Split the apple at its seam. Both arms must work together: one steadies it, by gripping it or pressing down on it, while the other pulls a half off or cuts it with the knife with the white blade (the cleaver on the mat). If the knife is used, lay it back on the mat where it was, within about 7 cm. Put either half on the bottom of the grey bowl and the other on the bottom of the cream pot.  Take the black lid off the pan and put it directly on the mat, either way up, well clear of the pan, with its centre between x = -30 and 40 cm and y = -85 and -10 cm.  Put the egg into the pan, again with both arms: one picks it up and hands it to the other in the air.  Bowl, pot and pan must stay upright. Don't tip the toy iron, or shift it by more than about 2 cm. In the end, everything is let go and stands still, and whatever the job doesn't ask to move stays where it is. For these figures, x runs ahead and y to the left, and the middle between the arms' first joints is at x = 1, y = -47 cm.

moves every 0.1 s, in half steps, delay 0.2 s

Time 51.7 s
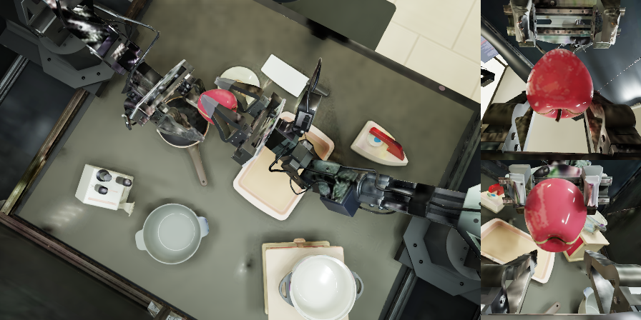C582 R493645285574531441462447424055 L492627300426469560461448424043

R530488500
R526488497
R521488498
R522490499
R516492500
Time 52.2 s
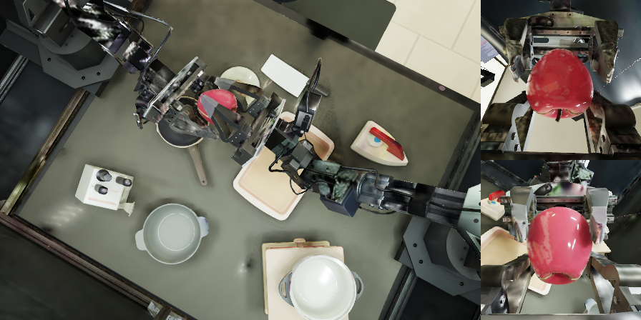C582 R499641285574531441462447424055 L492627300426469560461448424043

R507498501
hold
hold
hold
hold
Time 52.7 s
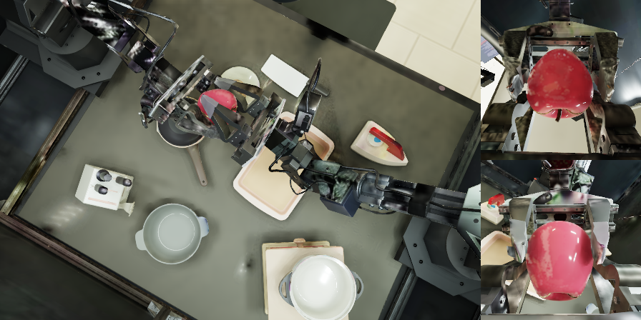C582 R501641285574531441462448424055 L492627300426469560461448424043

R500500500502500499460
R503500501502500499460
R502500499500500500460
R500500500500502500460
R502502499500500500460
R503502496
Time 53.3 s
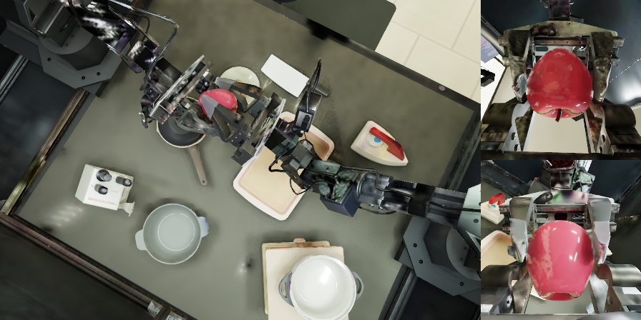C582 R501641285574532441462448424047 L492627300426470560461448424043

R503504496
R503504496
R502502495
R503502494
R502502495
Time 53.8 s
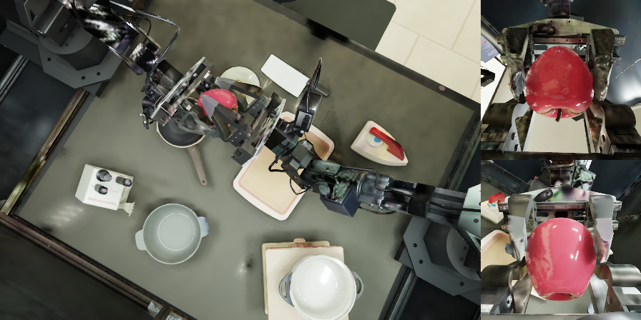C582 R501642285574532441462448423046 L492627300426470560461448424043

R502504495
R501504497
R498502496
hold
hold
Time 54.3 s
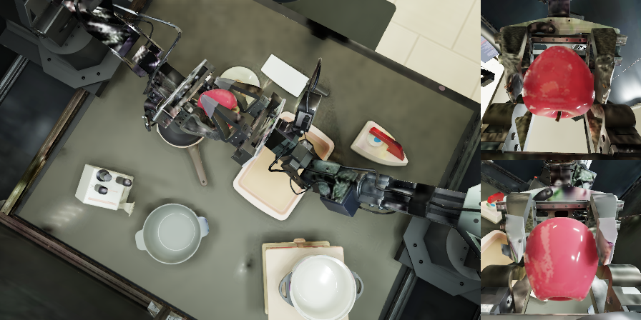C582 R502642284575532441462448423046 L492627300426469560461448424043

hold
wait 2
R488516490500502500490 L509484509
R479530482498504501490 L519466515
R471556472498502508490 L534440516498498501490
R468576470499498514490 L544430519497496499490
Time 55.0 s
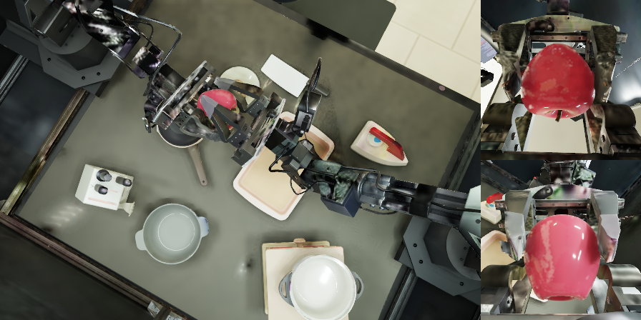C582 R501643283574531441461448424046 L492624299425469558462448424043

R486582462501490531490 L536434487495486491490
R507584458501482545490 L523446458493478483490
R523562454500480555490 L504474427493472479490
R527548449497480558490 L493496415494470476490
R521530450497482558490 L486518406493470474490
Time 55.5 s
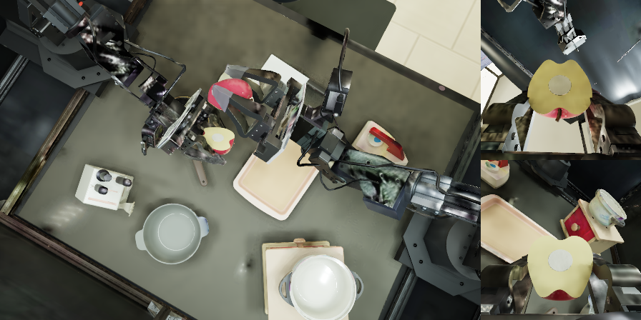C582 R500660274569549446481441422046 L498608294417474550469447421043

R515520451497482558490 L480526399493470474490
R500516450498484560490 L482534399495472473490
R490514448497484563490 L484540398495472473490
R474514448498488564490 L489548386495470469490
R463512447498488564490 L494554374495468466490
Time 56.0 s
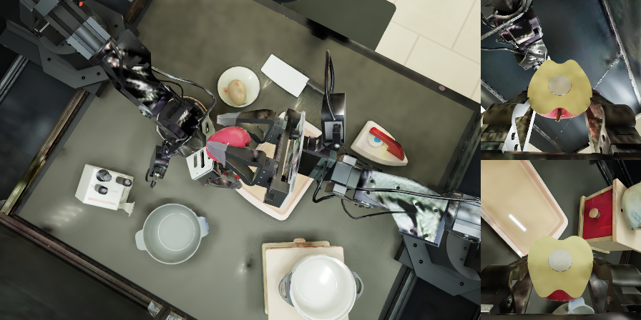C582 R504666263547575454521439423046 L495610273405491531478448417043

R447510444498492564490 L504558368501468463490
R438506443496494565490 L513562368503470462490
R427502444496498565490 L527564372505472459490
R421498442497500567490 L538566375505472459490
R414492442495504566490 L553568383510474456490
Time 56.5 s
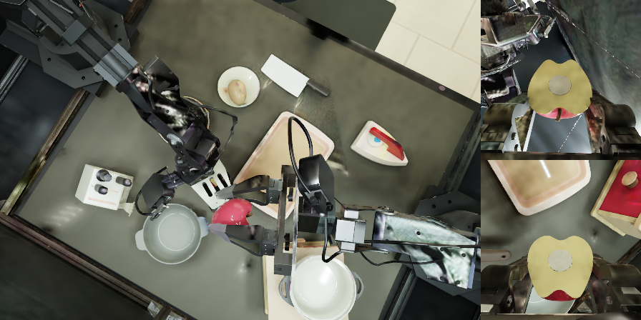C582 R493670252508589455552457426046 L496619245401515508486453413043

R410486442492506566490 L565570393515476456490
R409478444492508566490 L582568404524478455490
R407474445490512566490 L594566413527482456490
R412472450488514563490 L606560439532488458490
R416474454487516561490 L612554458538494461490
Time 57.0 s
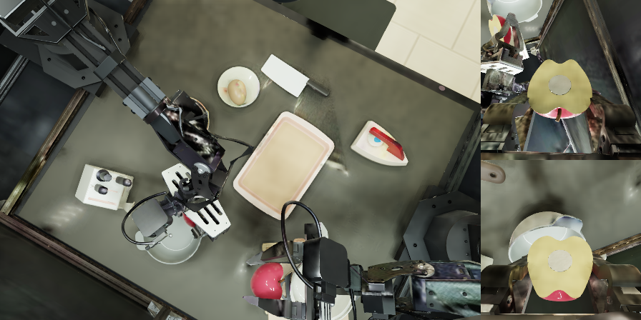C582 R475670240463580453564485425046 L511628222410543495490468406043

R438496465488512545490 L604550492543502470490
R457518475489510531490 L595550513543508479490
R477534487494506514490 L558560519532508487490
R488538495497504506490 L528572514521506493490
R495536498 L509578509512502493490
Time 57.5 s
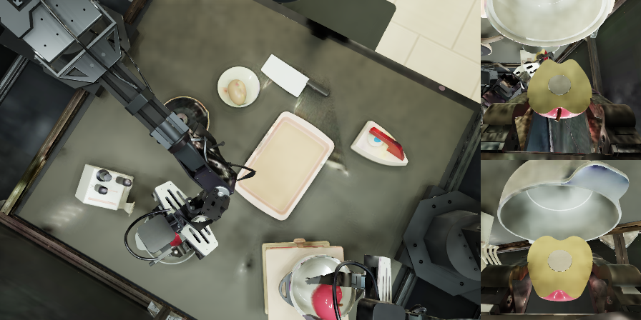C582 R463674233436561452561501420046 L533635218419558509485494401043

R493534499 L505582504510498493490
R493516499 L506580499507496492490
R492500502 L510574497504496491490
R492492502 L508556498506496490490
R492488502 L506538499505498493490
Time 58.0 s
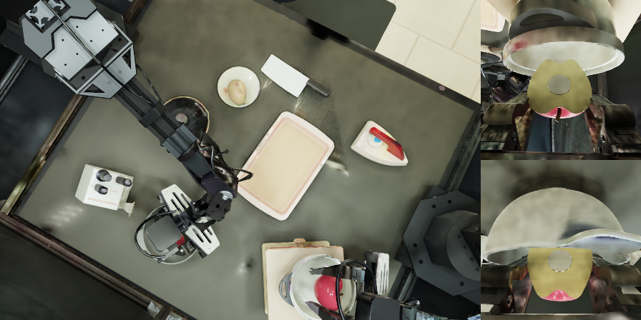C582 R463682233436561452561501420046 L534647219419557511484497401043

R490490503 L505528502505500493490
R492488502 L504526500505500493490
R494486501 L504526503505500493490
R496486500 L504524503505500493490
R500488500 L504518503
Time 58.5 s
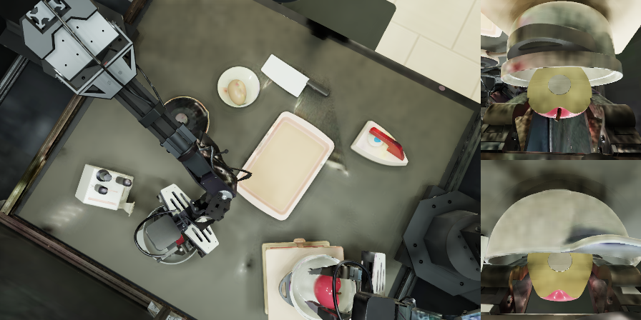C582 R462683233436560453560501420046 L534650218419558511485498401043

R501488497 L503510501
R502492499 L502506499
R502494499
hold
hold
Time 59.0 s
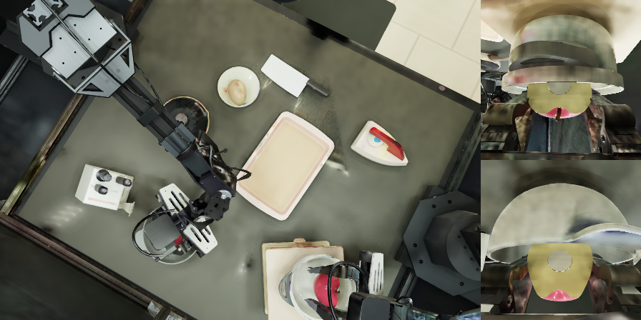C582 R462681233436560452560500420046 L534652218421560512485500401043

hold
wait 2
R500500500500500500514 L500500500498500501514
R502500499500500500509 L500500500498500501512
R500500500500500500508 L499500503500500500511
hold
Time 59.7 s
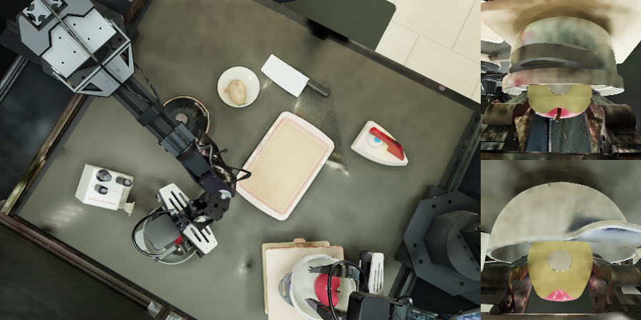C582 R462681233436560452560501420053 L534652219421560512485500401052

hold
hold
hold
R499484498 L496482502
R501468497 L493466504501502502500
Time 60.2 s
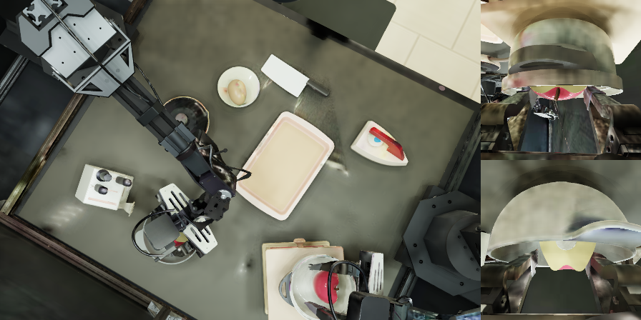C582 R462681233435560452560501420054 L534652218421560511485499401053

R502446499 L493436504
R504430498 L491414505
R507424510502500495500 L474418507498506496500
R512428523502498492500 L456434510497508490500
R521448548509496486500 L431468519498508483500
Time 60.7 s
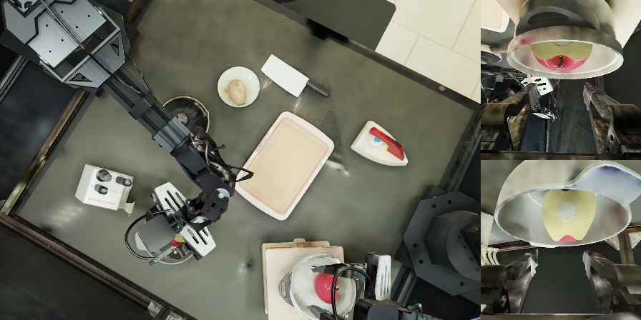C582 R462670233436560453560501420054 L533641219422561513486503401053

R529470571512494484500 L415490523497508481500
R533490582516492483500 L400510538497510481500
R532498585517492482500 L392520544496510484500
R529506593518492479500 L387528556493510488500
R526510599520492478500 L390532566492510489500
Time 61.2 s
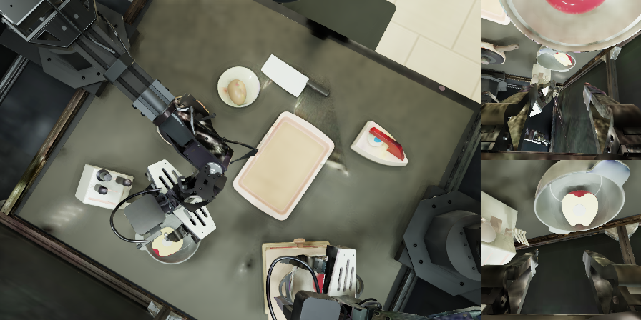C582 R466662246445571456561499421054 L516642226434573517482507402053

R526514608522494477500 L395534575491508491500
R525518614522494477500 L399534579493508495500
R520518618522494477500 L408536586492510498500
R517520620522494477500 L413540587493510499500
R510526620524494478500 L421542594492508502500
